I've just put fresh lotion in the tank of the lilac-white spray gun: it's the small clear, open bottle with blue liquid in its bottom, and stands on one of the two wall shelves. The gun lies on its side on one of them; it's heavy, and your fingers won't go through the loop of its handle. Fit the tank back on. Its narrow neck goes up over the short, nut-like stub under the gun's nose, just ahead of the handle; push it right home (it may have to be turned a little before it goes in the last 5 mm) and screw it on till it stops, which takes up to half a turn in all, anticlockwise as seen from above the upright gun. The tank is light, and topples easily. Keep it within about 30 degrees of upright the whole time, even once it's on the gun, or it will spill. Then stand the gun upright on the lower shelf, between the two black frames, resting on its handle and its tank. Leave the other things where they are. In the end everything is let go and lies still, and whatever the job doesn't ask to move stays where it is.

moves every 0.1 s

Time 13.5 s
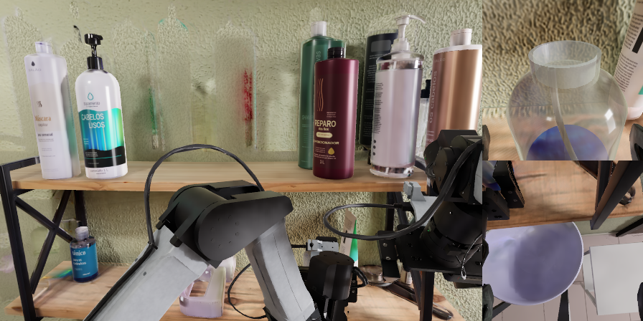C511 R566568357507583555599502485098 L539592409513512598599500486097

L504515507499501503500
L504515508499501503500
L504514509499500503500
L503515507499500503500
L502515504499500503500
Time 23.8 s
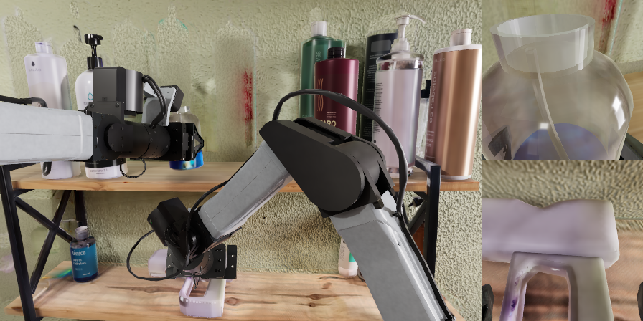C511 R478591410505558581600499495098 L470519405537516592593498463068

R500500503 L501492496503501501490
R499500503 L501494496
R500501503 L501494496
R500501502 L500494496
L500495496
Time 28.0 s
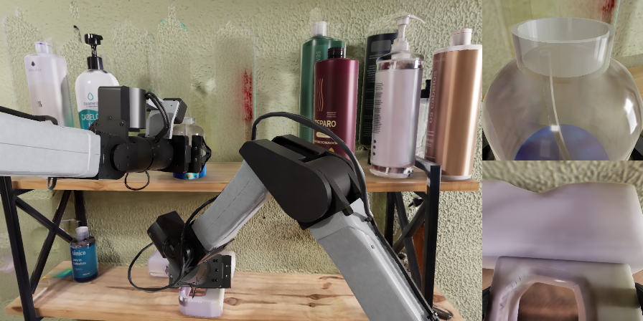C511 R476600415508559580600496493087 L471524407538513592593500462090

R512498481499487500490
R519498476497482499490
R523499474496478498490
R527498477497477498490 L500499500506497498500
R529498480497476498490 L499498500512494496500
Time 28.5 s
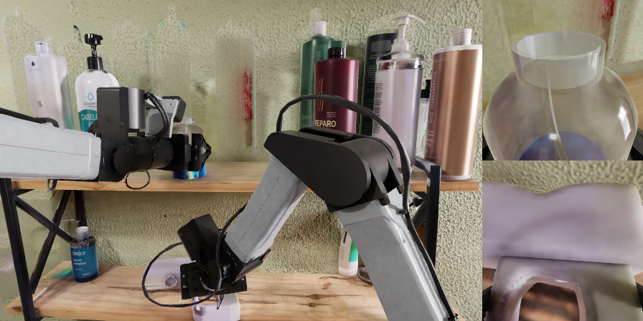C511 R480600409486558580598499518087 L471523407537510592593500462090

R531498483497476497490 L498504499514491495500
R532498486498476497490 L499508498513490494500
R533497488499477498490 L498508499513490493500
R534497490499477498490 L497510501512489493500
R535497492499477498490 L498514502505492495500
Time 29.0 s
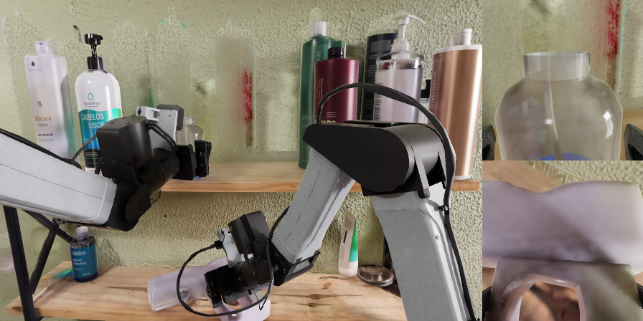C511 R489600404456560566583499556087 L471521406526480594596502473090

R535497494500477499490 L498514502499494498500
R535496495500477499490 L498508501498497499500
R534496496500478499490 L501503500
R534495497500478499490 L502503499499499499487
R531495499500480500490 L502503499500500499487
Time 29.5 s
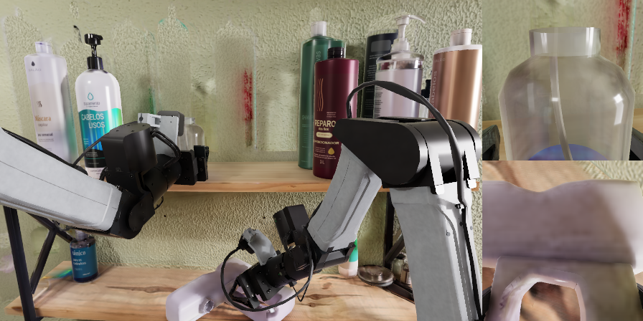C511 R498600403437560549561500579087 L470523407523480595597501477083

R524494501501485500490 L502503499500500499493
R519495502501488500490 L502503500499500500488
R515495503501490500490 L502503500499500500489
R514496504501490501490 L501501500499500500495
R514496505501491501490
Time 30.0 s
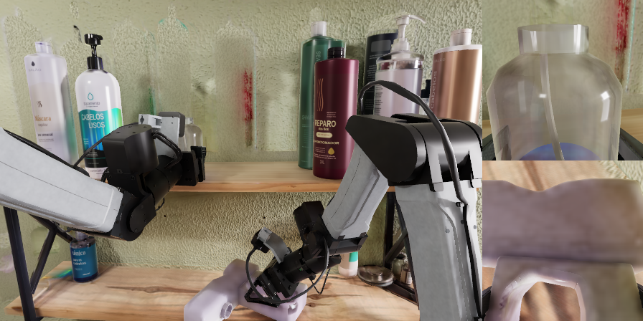C511 R505600403428561534543500590087 L470523407522480595597500478068

R514496505501492501490 L500501500499500500460
R514497505501493501490 L500501500499500500460
R514497506501494500490 L500501500500500500460
R512497505500497500490 L500501500500500500460
R510497505 L500501500499500500460
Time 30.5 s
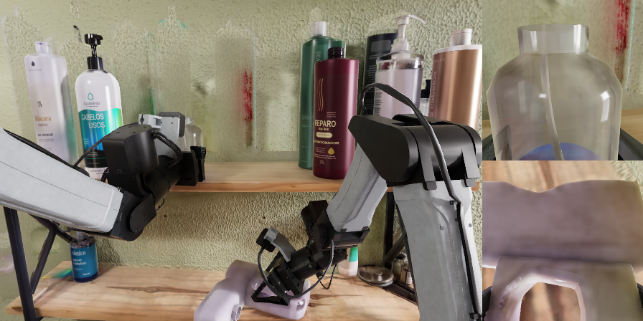C511 R507600403424560526532500595087 L470523407522480595597500478067

R509497505
R509497505
R509497505
R507497505
R507497505
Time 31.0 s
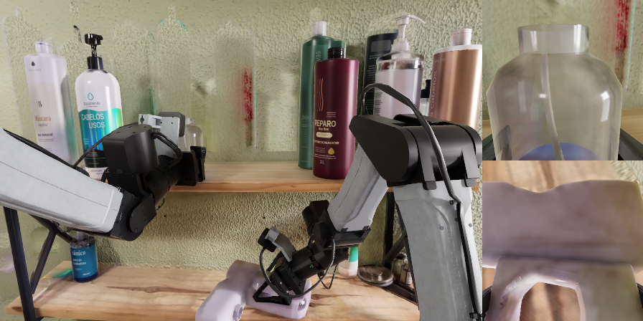C511 R508600403424560525532500595087 L470523407522480595597500478067

R506497505
R506497505
R504497504
R503497504
R502498504
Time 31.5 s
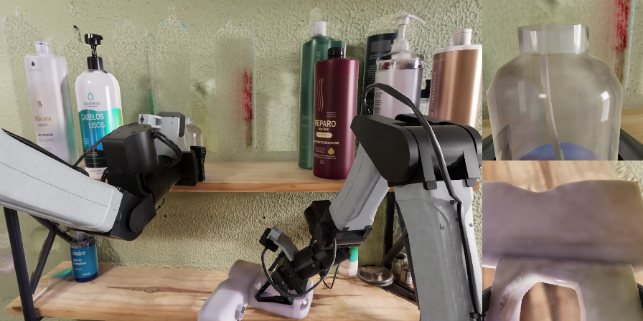C511 R509600403424560525532500595087 L470523407522480595597500478067

R502498503
R501499502500501500514 L500495499
R500499501500500500512 L500490497
R500499501500500500510 L499483492
R495500497 L499477488
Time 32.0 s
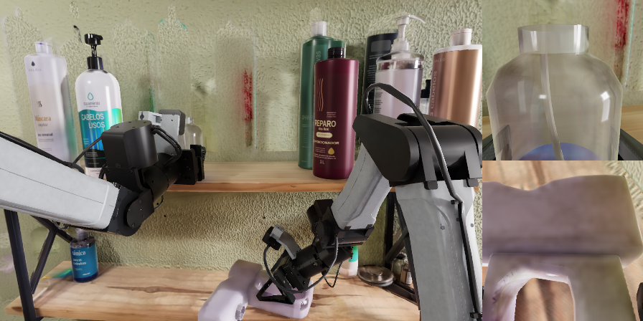C511 R510600404425560526535503594097 L470523405522484596597501478067

R496493497504497503500 L496475485503502499490
R498486496505497507500 L493472484505504499490
R499477494507497511500 L491469483506505498490
R500468492508497514500 L491467482507506498490
R497473488507505511500 L491467481506507498490
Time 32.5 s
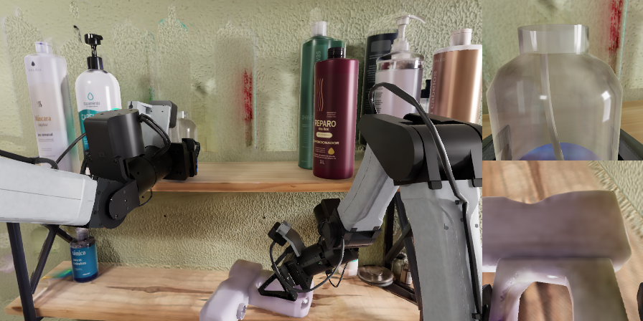C511 R512595406420551532537499593098 L468520400525487596597500475067

R493480486506512508500 L491468481506507498490
R488496475498517505500 L491466481507508498490
R486511470491520503500 L492464481507508498490
R484513472489521501500 L493464480507508498490
R487509477490523500500 L494464479507509498490
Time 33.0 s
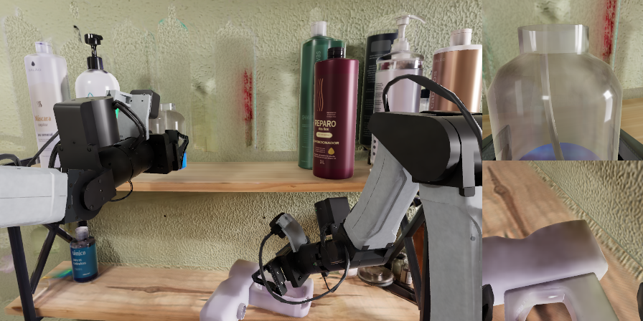C511 R510589404429544555560496580098 L464515394531487594595499469067

R488506481491524498500 L493464479507509498490
R490505482492524496500 L494465479507509499490
R491504484492524494500 L495465479507509499490
R493506484491524493500 L495466478507509499490
R493505486492525492500 L495466478507509499490
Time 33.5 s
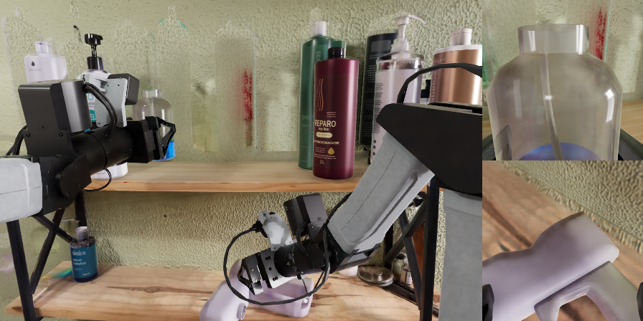C511 R506588400451555567581500559098 L460509388537486592593497463067

R491498491495525492500 L495468477506509500490
R489491496498525492500 L499472482506507500490
R490490497499524492500 L502476486507506500490
R490493495498524492500 L503480491506504500490
R489498494497524492500 L500482494505503501490
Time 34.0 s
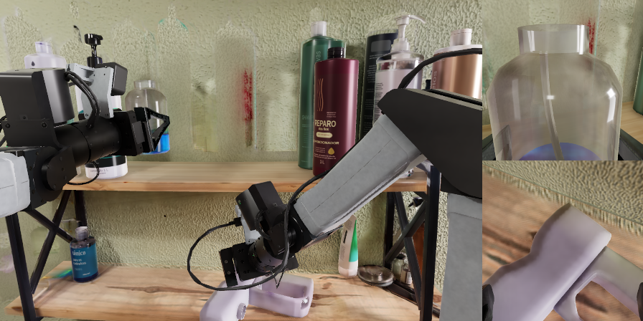C511 R501585398480565573595493531098 L459506384542485590590497457067

R488505493496524491500 L499482494506502501490
R488508493496524491500 L499481494506501501490
R487508493496523492500 L500485495505501500490
R485507493497523493500 L500489497504500500490
R483506493498523494500 L499494498
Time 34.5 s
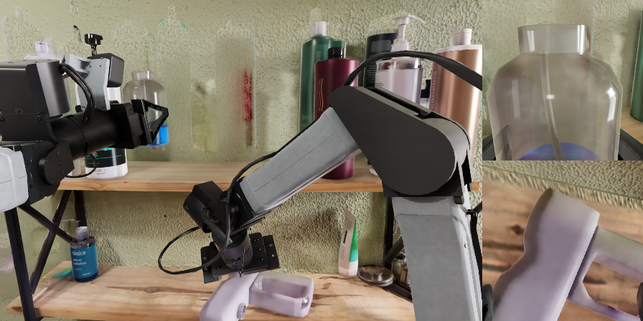C511 R498586398513573567598481502098 L459503383543482588590499456067

R482507493498522494500 L499497499
R485506493501515497500 L499497499
R485507493501513497500 L500498499
R487507490499512495500
R483509491498511494500
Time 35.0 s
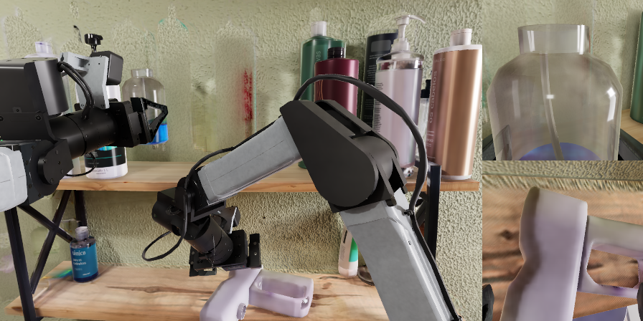C511 R495586398532574559595475480098 L459502383543481588590499456067

R483511490498510495500
R483511490498510495500
R483510489498510494500
R484511490499507495500
R486512490500503497500
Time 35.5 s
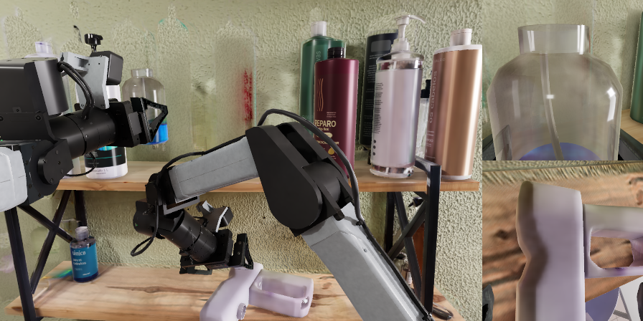C511 R491586398546574549588469463098 L459502383543481588590499456067

R490511490500499497500
R492510489499497496500
R493511489498495495500
R493511489497495495500
R495510490497495495500
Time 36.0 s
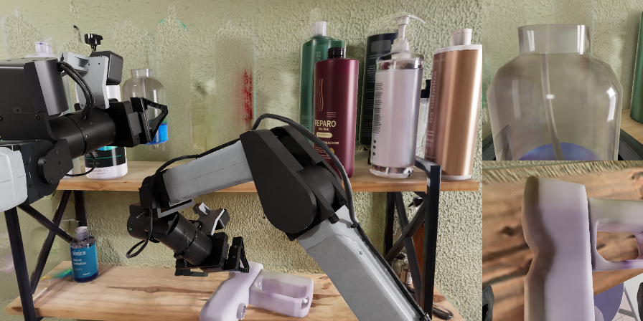C511 R489587396546574550588470463098 L459502383543481588590499456067

R499508494498497496500
R502504497498498497500
R503503498498499497500
R503503498498499497500
R502503499
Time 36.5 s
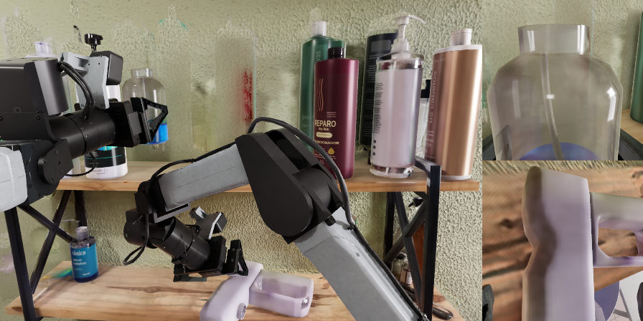C511 R489588395547573549588467464098 L459502383543481588590499456067

R501502499
hold
hold
hold
hold
R502509502499499499500
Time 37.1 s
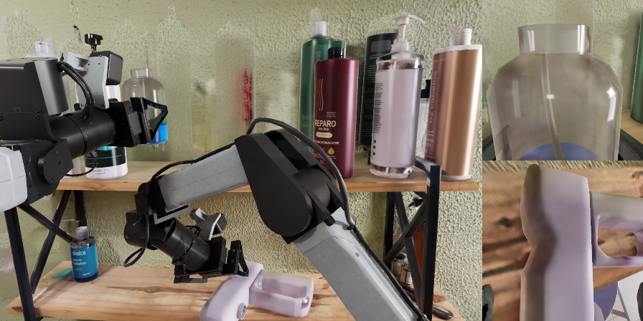C511 R489589395548573549587466465098 L459502383543481588590499456067

R504517504498499497500
R505522505498499496500
R505522507498500497500
R505518507498500498500
R503513506
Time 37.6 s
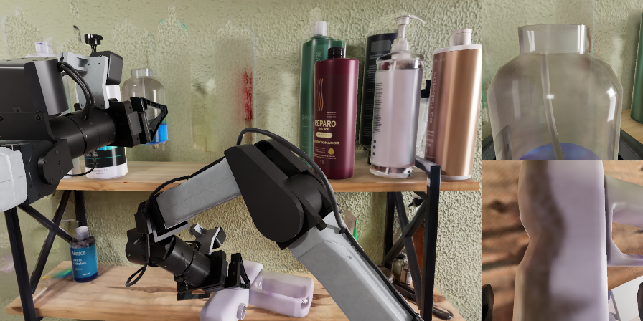C511 R490597395551572547586460469098 L459502383543481588590499456067

R504511506499501502500
R504510505499502503500
R504510504498503503492
R503510504497503504492
R502512503497503504500
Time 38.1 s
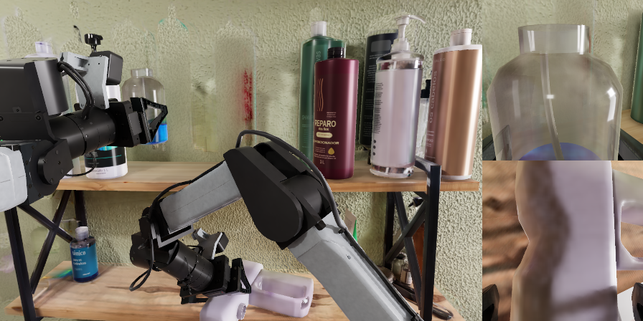C511 R491599395551572547586460469091 L459502383543481588590499456067

R501511502497503504500
R501508502498502503490
R500506502498502503490
R500504502499502503495
R500504503499502503500
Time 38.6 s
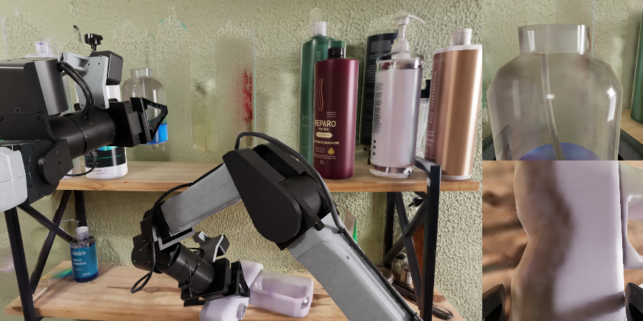C511 R492601395551573545586460469081 L459502383543481588590499456067

R500503503499502503500
R500503502499502503500
R500502502499501502489
R499501501500500502489
R499500500500500501495
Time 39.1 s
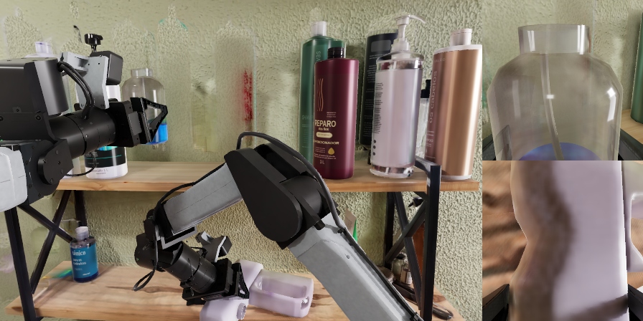C511 R492602396550575543586461468073 L459502383543481588590499456067

hold
hold
hold
R498500501500500501460
R498500500500500501460
R498500501500500501460
